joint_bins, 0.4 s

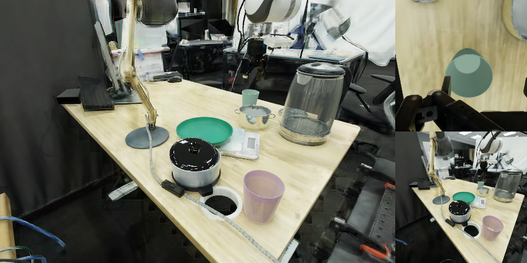R joints -13 29 -2 -98 2 127 -15, 650 -172 129, 1 -1 -100, 0 100 -1, 88. Camera 201 538 340, 66 -58 -48, -67 -74 -1

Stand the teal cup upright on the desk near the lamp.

126 137 127 140 128 124 125 255
